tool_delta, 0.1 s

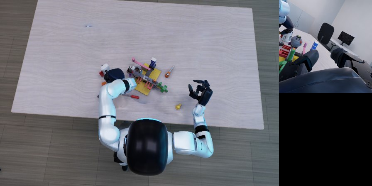R 265 806 241, -75 -13 65, 62 -50 61, 22, tips -17 75 127, -15 104 125, -51 51 53. L -153 928 289, -45 88 -11, -25 -1 97, 17, tips 1 71 125, 2 95 130, 43 43 56. Camera 996, 0 97 23, 100 0 0

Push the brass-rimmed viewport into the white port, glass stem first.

R500500500500500500505t500500500i500499500m500500500 L506488469500486513483m500500500
